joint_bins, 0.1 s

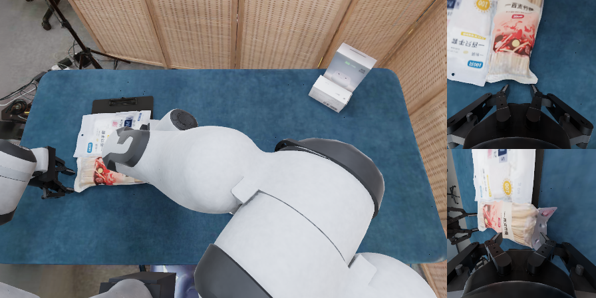R joints 43 32 8 -117 64 156 -65, 386 253 42, -11 52 -85, 14 -84 -53, 85. L joints 7 18 29 -144 -43 146 104, 347 490 28, 6 -25 -97, -97 -25 0, 50. Camera 146 -12 837, 38 1 -93, 3 -100 0

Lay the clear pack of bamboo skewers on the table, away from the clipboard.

128 128 128 128 128 128 128 255 128 128 127 128 128 128 128 150
